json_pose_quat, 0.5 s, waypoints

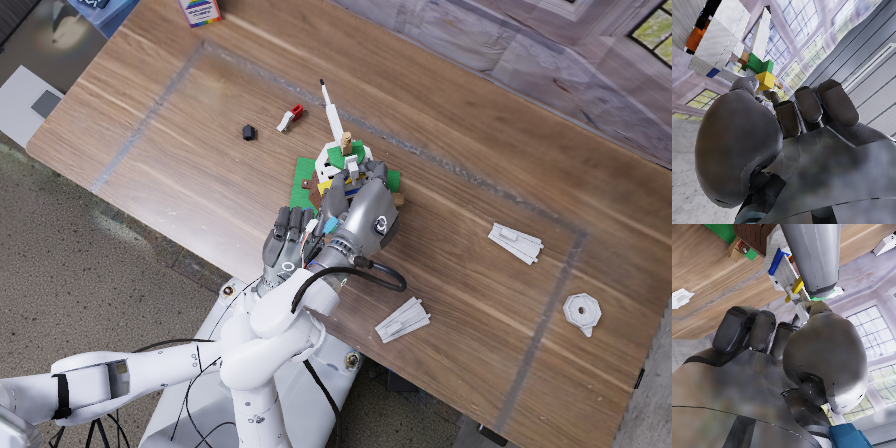R 550 -40 285, 55 53 -65, -69 72 0, 11, tips -32 -156 233, -32 -174 235, -13 -152 139, 9 -147 136, 26 -157 126. L 498 -18 251, 99 16 1, -1 0 100, 26, tips -35 141 237, -35 174 237, -12 143 142, 9 141 144, 23 151 131. Camera 318 -134 956, 20 11 -97, 48 -88 0
{"right": {"position": [0.550, -0.040, 0.285], "rotation": [0.388, -0.337, 0.843, 0.158], "gripper": 0.011, "thumb": [-0.032, -0.156, 0.233], "index": [-0.032, -0.174, 0.235], "middle": [-0.013, -0.152, 0.139], "ring": [0.009, -0.147, 0.136], "little": [0.026, -0.157, 0.126]}, "left": {"position": [0.498, -0.018, 0.251], "rotation": [0.461, 0.455, 0.535, 0.543], "gripper": 0.026, "thumb": [-0.035, 0.141, 0.237], "index": [-0.035, 0.174, 0.237], "middle": [-0.012, 0.143, 0.142], "ring": [0.009, 0.141, 0.144], "little": [0.023, 0.151, 0.131]}}

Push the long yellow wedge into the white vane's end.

{"right": {"position": [0.550, -0.040, 0.286], "rotation": [0.389, -0.337, 0.843, 0.158], "gripper": 0.000, "thumb": [-0.032, -0.156, 0.234]}, "left": {"position": [0.473, -0.022, 0.248], "rotation": [0.460, 0.455, 0.535, 0.543], "gripper": 0.029, "index": [-0.034, 0.174, 0.236], "middle": [-0.012, 0.144, 0.142]}}
